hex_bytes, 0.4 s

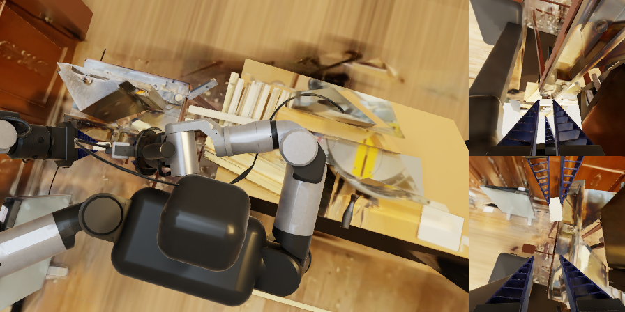R -285 1071 84, -65 76 0, 2 1 100, 43. L -402 1078 106, 51 86 2, -4 0 100, 23. Camera 1312, 0 100 7, 100 0 0

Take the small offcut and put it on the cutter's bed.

7BB8087AA8008008009388989037B67FD7A4812FFF
